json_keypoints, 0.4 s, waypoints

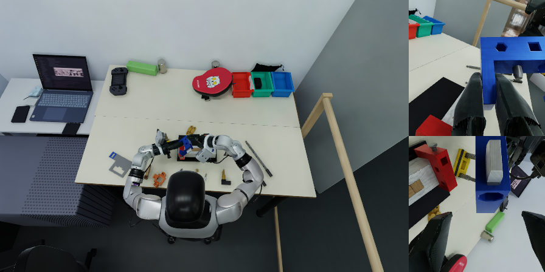R 308 4 216, 30 74 -60, 9 60 79, 65. L 321 60 174, 34 -94 5, -89 -31 33, 10. Camera -155 -40 1126, 48 0 -88, 3 -100 2
{"right": {"points": [272.3, -85.5, 288.0, 304.4, -21.8, 182.6, 312.1, 29.2, 249.9]}, "left": {"points": [279.7, 172.8, 168.6, 307.7, 55.6, 178.9, 334.2, 64.8, 169.0]}}

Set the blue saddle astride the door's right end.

{"right": {"points": [274.3, -86.3, 290.4, 307.7, -22.3, 185.8, 315.4, 27.8, 252.5]}, "left": {"points": [280.2, 172.8, 169.2, 312.7, 57.2, 178.0, 330.5, 63.4, 171.4]}}
